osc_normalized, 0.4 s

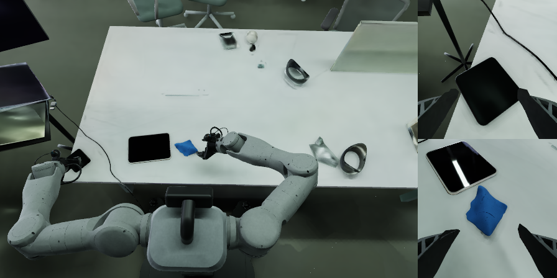R 466 -5 98, 29 63 -72, 91 -42 0, 81. L 373 650 80, 58 16 -80, 27 -96 0, 82. Camera -97 -49 1252, 47 0 -88, 3 -100 1

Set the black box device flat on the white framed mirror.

[-0.004, 0.002, 0.001, -0.004, 0.002, 0.001, -1.00, 0.148, 0.040, -0.052, 0.002, 0.000, -0.001, -1.00]
